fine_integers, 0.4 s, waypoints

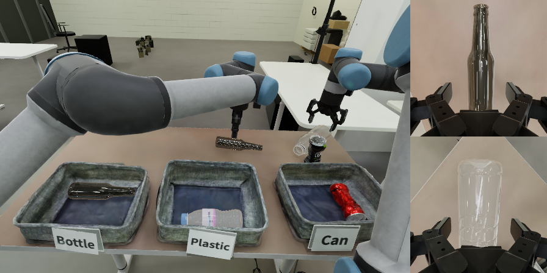R 688 -499 108, 0 0 -100, -76 -66 0, 80. L 659 -134 93, 0 0 -100, -98 21 0, 74. Camera -59 9 552, 83 -2 -56, -1 -100 2
68793,-49928,10792,28571,-13039,55,7968,65938,-13393,9280,19748,-24427,-84,7400

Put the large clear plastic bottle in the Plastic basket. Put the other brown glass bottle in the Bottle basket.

68503,-49369,7129,28421,-13301,-46,8490,65470,-13687,3747,19747,-24439,-135,7566
